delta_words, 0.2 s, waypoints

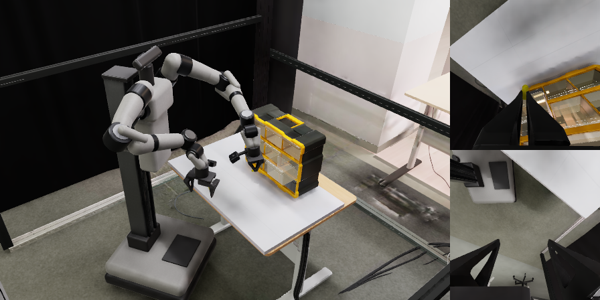R -96 1103 1304, -3 100 -3, 93 1 -38, 89. L 137 1110 1472, 12 99 6, -17 -4 98, 6. Camera 1307, 0 56 83, 100 0 0

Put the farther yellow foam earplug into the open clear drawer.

R right 0 tipaway 0 L right 14 up 14 away 5 ccw 3 tipright 1 open 1
